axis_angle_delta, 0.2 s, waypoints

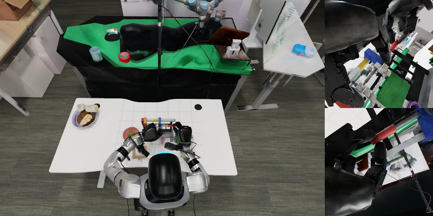R 371 -93 183, 79 44 -42, 49 -5 87, 12, tips -8 77 126, 2 97 123, -44 50 62. L 360 38 167, 77 -9 -63, 11 99 -1, 75, tips -19 -41 127, -21 -130 126, -52 -47 58. Camera -146 11 1138, 57 -3 -82, -7 -100 -1

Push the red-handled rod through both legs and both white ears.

right position: -0.1 0.4 0.0; rotation: -0.28 0.93 -0.25 1.7; gripper: 0.0; index: 0.0 0.1 0.0
left position: 0.0 0.0 0.0; rotation: 0.95 -0.30 0.03 0.5; gripper: 8.1; thumb: 0.0 0.0 0.0; index: 0.0 0.0 0.0
